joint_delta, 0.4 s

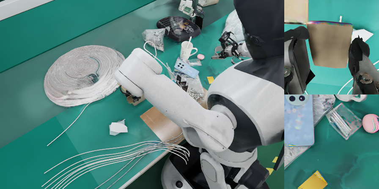R joints -119 -60 123 -134 -47 -15 50, 363 -356 204, 81 19 -56, 26 -96 5, 120. L joints -46 -67 69 -103 9 -24 -25, 425 235 176, 12 1 -99, -99 0 -12, 37. Camera -81 568 1106, 44 -34 -83, -62 -78 0

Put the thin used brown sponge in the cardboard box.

L579405404688427430441463
